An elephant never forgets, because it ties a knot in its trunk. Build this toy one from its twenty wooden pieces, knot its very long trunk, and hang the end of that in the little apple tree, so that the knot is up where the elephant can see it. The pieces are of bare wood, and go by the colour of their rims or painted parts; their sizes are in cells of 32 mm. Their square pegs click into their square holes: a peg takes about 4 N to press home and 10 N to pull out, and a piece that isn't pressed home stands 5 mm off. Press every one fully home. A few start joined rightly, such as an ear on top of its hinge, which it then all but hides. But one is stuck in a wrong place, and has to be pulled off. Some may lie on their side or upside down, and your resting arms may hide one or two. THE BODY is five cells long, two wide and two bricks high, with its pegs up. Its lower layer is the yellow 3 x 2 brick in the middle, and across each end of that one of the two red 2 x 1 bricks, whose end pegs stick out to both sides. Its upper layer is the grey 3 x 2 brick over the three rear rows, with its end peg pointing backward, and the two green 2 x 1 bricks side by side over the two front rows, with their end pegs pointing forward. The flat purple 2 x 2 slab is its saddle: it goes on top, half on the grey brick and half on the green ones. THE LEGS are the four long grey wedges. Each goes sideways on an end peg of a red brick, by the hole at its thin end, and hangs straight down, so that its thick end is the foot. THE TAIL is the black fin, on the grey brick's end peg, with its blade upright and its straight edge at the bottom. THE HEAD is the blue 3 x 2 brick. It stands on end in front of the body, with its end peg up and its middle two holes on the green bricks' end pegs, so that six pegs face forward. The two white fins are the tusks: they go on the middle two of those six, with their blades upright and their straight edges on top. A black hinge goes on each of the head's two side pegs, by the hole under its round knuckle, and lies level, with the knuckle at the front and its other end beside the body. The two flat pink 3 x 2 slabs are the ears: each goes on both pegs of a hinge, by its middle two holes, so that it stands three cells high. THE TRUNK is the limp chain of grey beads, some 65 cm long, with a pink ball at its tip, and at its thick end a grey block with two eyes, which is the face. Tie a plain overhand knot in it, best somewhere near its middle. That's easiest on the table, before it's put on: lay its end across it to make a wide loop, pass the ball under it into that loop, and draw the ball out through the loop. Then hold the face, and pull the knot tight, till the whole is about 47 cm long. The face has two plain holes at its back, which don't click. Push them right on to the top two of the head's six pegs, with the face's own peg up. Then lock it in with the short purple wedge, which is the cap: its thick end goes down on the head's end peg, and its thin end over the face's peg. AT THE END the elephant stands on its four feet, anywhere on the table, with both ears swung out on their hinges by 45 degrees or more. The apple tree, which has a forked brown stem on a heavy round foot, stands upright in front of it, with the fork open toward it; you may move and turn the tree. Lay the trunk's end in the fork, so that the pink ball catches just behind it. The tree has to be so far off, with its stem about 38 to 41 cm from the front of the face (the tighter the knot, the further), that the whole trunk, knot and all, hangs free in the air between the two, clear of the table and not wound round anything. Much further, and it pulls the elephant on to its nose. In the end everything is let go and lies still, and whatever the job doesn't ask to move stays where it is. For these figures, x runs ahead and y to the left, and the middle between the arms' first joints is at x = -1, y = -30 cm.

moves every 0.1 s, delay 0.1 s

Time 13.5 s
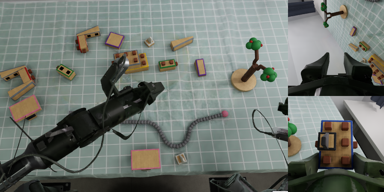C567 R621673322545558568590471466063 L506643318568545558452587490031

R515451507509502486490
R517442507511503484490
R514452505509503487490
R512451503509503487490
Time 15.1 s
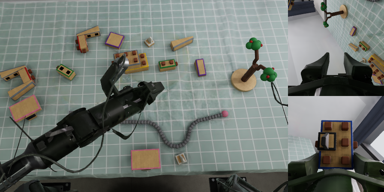C567 R619633335554515582574446461063 L506643318568545558452587490031

R468497522502492493490
R468500522501492494490
R480497514501495495490
R478497512502495495490
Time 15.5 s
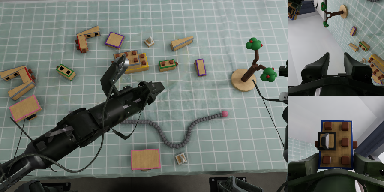C567 R607635343545513588576442470063 L506643318568545558452587490031

R474498513502494495490
R467500516502492494490
R477497512501495495490
R476497510502495494490
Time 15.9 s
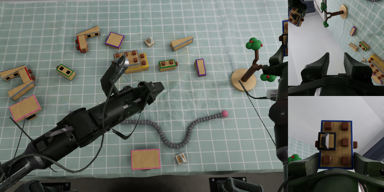C567 R597637347537512592576439478063 L506643318568545558452587490031

R472497510502494494490
R465499511502493494490
R476497508502495495490
R476498505502495495490
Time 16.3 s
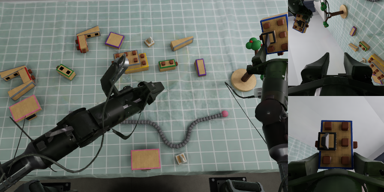C567 R587639350530511595575436484063 L506643318568545558452587490031

R472498505503494495490
R463499506503492493490
R474497504503495494490
R474496502503495494490
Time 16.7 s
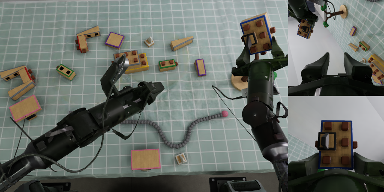C567 R576641351521510597573433491063 L506643318568545558452587490031

R470497501503494494490
R463498501503492493490
R475498501503495495490
R475497498503495495490
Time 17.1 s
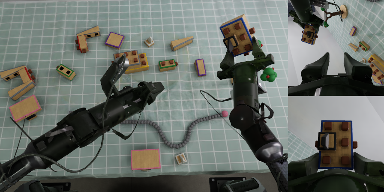C567 R564643352512508599570428497063 L506643318568545558452587490031

R471497496504494495490
R463498495504492494490
R475497497504495495490
R475497495504495495490
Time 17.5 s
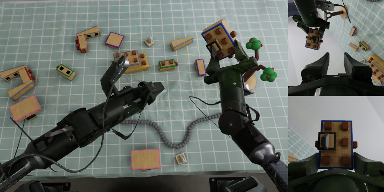C567 R551645350501506600565425504063 L506643318568545558452587490031

R471497492504494494490
R464497490505492494490
R476496493504495495490
R477496491505495496490
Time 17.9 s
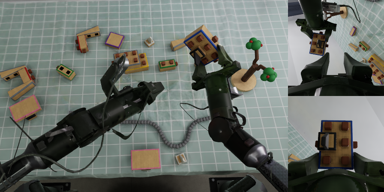C567 R542646347493504600561421508063 L506644318568545558452587490031

R472497488505494495490
R466498485506492494490
R476496489505494496490
R481495489505495496490
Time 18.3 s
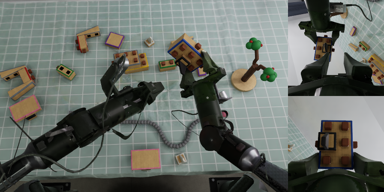C567 R531648342483502599556418511063 L506644318568545558452587490031

R482494488505496496490
R481494488506495496490
R483495490505496497490
R487495492505497498490
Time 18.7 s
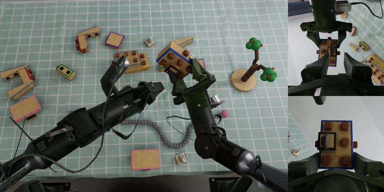C567 R524649338476500597552415513063 L506644318568545558452587490031

R491493494505498498490
R493493495504499498490
R494492495504499498490
R494493495504499499490
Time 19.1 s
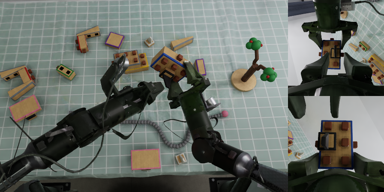C567 R521649335472499596550414514063 L506644318568545558452587490031

R495494496504499499490
R496494496504500499490
R497494497503500500490
R499492499503501500490
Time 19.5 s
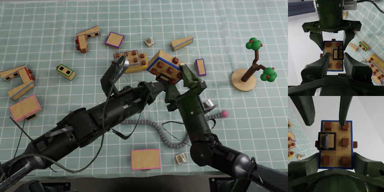C567 R518649333469498595548413514063 L506644318568545558452587490031

R502493501503501500490
R503493501503502500490
R503493501503502501490
R502492501503501501490
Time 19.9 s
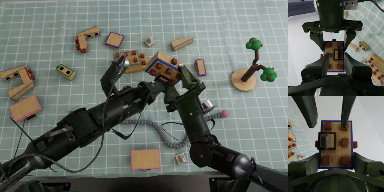C567 R518650333469498595548413514063 L506644318568545558452587490031

R502493501503501500490
R502493501
R501493501
R501492501
R501492501
R501492501
R501492501
R501492501
R501493501
R502494501
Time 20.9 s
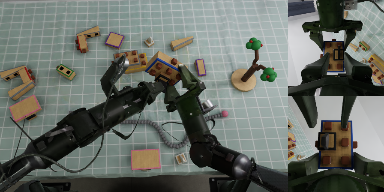C567 R518649333469497595547413513063 L506644318568545558452587490031

R502495501
R501495501
R501496501
R501496501
R501496501
R501496501
R501496501
R501496501
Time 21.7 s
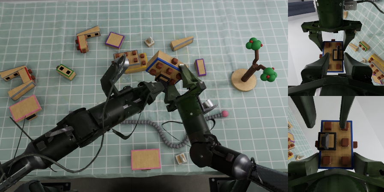C567 R518649333470497595547413512063 L506644318568545558452587490031

R500496501
R500497500
R500497500
R500497500
R500498500
R500498500
R500498500
R500498500
R500498500 L502501501
R500498500 L503502502
R500498500 L506504505500499501500
R500498500 L509507508
L512509510
L514508511
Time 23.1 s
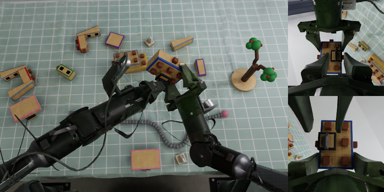C567 R518648333470496595548413511063 L507645319567546558451587488031

L514506511
L514505511
L511503509
L509502507
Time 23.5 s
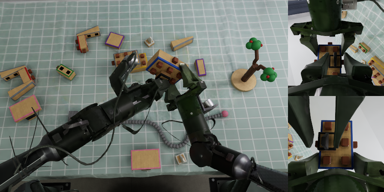C567 R518648333470496595547413511063 L511648322567546558451586488031

L505500503
L501498501
L501497501
L501497501
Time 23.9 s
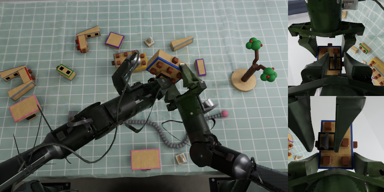C567 R518648333470496595548413511063 L512649323567546558451586488031

L501497501
L501498501
L501498501500499500469
L501497501500500500469
L501498501500500500485
L501499500500500500495
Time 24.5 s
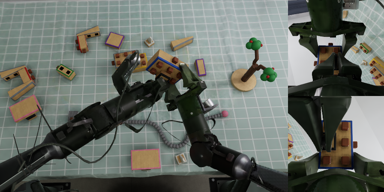C567 R518648333470496595548413511063 L512648323568545558451587489005

hold
hold
R504503502499503501490 L502497497
R509505505498505501490 L503495493499501498496
R513507506497506501490 L504493491498501497496
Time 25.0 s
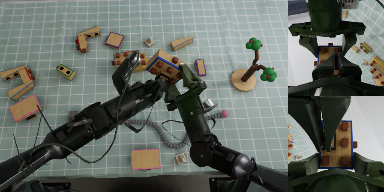C567 R518648333470496595548413511063 L512648323567545558451587489005

R517509508497508501490 L505491487498502497496
R521511510496510501490 L506488484498503496496
R525513511495512502490 L507486481498503495496
R527514512495513502490 L508485478498504495496
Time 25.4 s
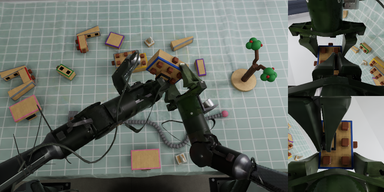C567 R518648333470496595548413511063 L512648323568545558451587489005

R530515513495514502490 L508484476498504495496
R530515513495514502490 L508484474498504495496
R531515513495514502490 L508483472498505494496
R529514513496513502490 L507484471498505495496
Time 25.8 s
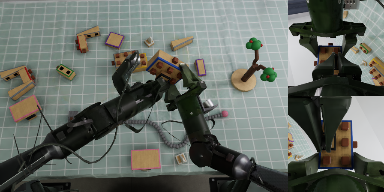C567 R518648333471497596548413512063 L512648323568546558452587488005

R527513512496512501490 L505484470499505496496
R524511511497511501490 L504485468499504497496
R522510511497510501490 L503486466499504497496
R514507506498506501490 L499489473499502498496
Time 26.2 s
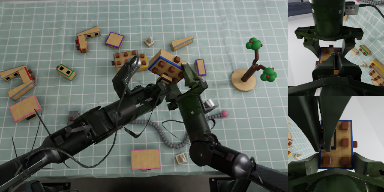C567 R523649335479497598550414509063 L514644315571543555455589488005

R495504499499498499490 L493501491501499502496
R489503496500496499490 L493508496500498504496
R490503497500496499490 L495506497500499504496
R490502496500496499490 L496504498501499503496
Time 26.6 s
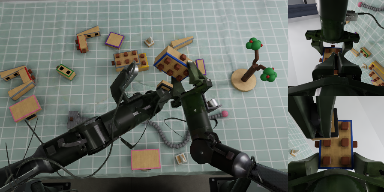C567 R523648335478497598550414509063 L512644314570544556455588488005

R490502496500496499490 L496503499501499503496
R489502496500495499490 L496503499501499503496
R489501496500495499490 L496504499501499503496
R489500495500495499490 L495504499501499503496
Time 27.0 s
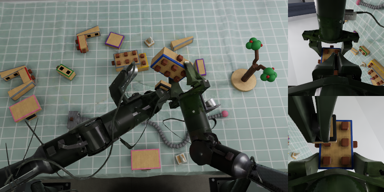C567 R521648334475495597549413509063 L511645314568544558453588488005

R491502496499496499490 L496504499
R493502497499497500490 L497503498
R495502498 L498502498
R496502498 L499502498
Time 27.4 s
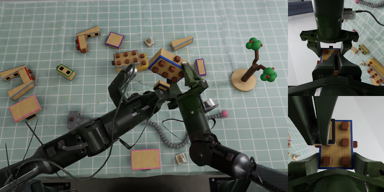C567 R520647334473495596548413509063 L510645314568545559453587488005

R496502498 L499502498
R496503498 L499502498
R496503498 L499502497
R496502498 L499502497
R496503498 L499502498
R496503498 L498502498
R497502498 L498502498
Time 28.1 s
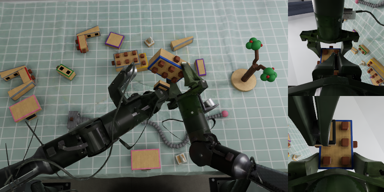C567 R519647334472495596548413509063 L510645314567545559453587488005

R497502499 L498502498
R497503499 L498502498
R497503499 L498502498
R496503498 L499501498
R496503498
R497503499
R497503499
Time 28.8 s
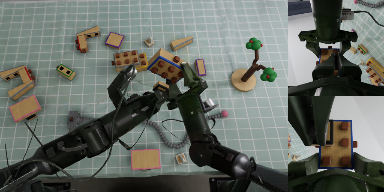C567 R519647333472495596548413509063 L510646314567546559452587487005

R497503499
R497503499
R497503499
R497503499
R497503498
R497503498
R497503499
R497508503496498499490 L497497497
R497513506494498498490 L494494495
R498525514488498496490 L487488489
R499534520483498495490 L481484484501500499496
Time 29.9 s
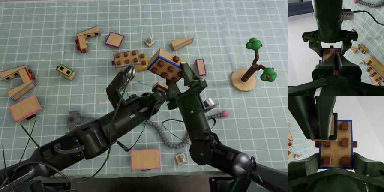C567 R519649335471498596547413512063 L509644312567545559451587489005

R497532517485498495490 L485488486
R499537517483498495490 L484490486
R502540518481498495490 L481491485
R502536515483499496490 L483493487
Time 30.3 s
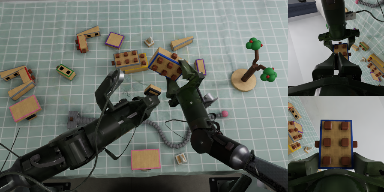C567 R520657341471515595543413526063 L503638307568543559453588491005

R504539514482498497490 L486495490
R507542514480498497490 L490498492
R507535511483499498490 L493501494
R508537508481499498490 L497503496
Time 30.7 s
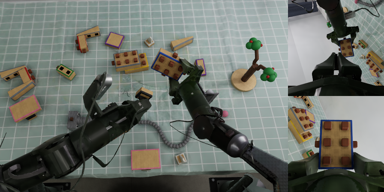C567 R523668346472533590539418542063 L499635304568543560453588491005

R512540508479499499490 L500505498
R510534505482499499490 L501505498
R512536503480500500490 L501505498
R515538502478500501490 L501505499
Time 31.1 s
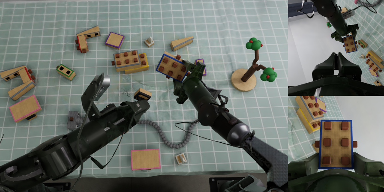C567 R527677349473549583537426556063 L498634303568543560452587491005

R520542500475500503490 L500505499
R520543496473500504490 L500504499
R520540491473500505490 L500504499
R522538488472501506490 L501504499
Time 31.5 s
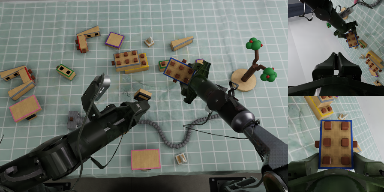C567 R534688351473567569538441571063 L498635303568543560452587491005

R523535484473500507490 L501504499
R522532482473501509490 L501504499
R520528479474501510490 L500504500
R519525477474501512490 L500504500
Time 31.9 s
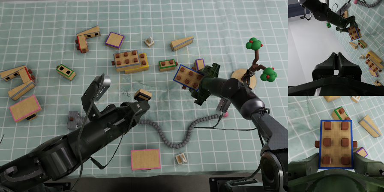C567 R545698347470583548544468584063 L498635303568543560452587491005

R517523475476500512490 L500504500
R514520476478500511490 L500504500
R507515481484499509490 L500504500
R501516485489499507490 L500503500
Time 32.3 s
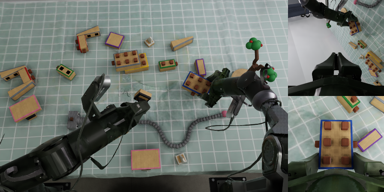C567 R552703343464588531548489587063 L498635303568544559452587491005

R497518488492499505490 L500502500
R496518490493499505490 L500502500
R495516490494500505490 L500502500
R494515490494500505490 L500502500
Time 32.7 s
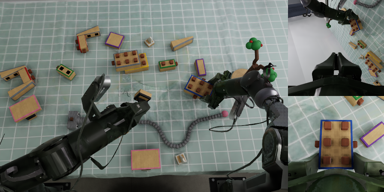C567 R554706342462588528546492588063 L498635303568544559452587491005

R493516490495501504490 L500502500
R494517491495501504490 L500502500
R494516491495501504490
R494514492495501504490
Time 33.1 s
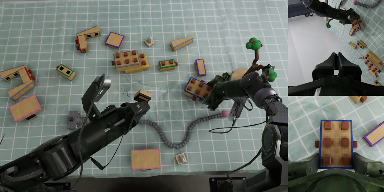C567 R553709341461588527546493589063 L498635303568544559452587490005

R494513491495501504490
R494511491495501504490
R494510490495501503490
R494508491496501503490
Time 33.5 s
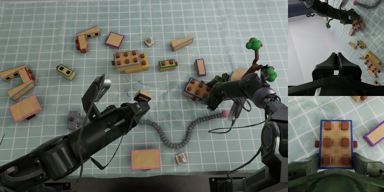C567 R553710342461588527546493589063 L498635303568544559452587490005

R494508491496501503490
R494507490495501504490
R493507490495501504490
R493507490495501504490
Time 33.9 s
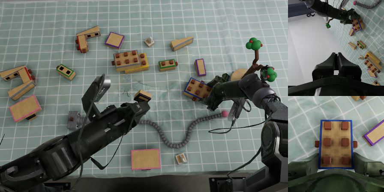C567 R554711342462588527546493588063 L498635303568544559452587490005

R493507490495501504490
R493507490495501504490
R493507490495501504490
R494506492496500503490
R495503494497500503490
R497502495
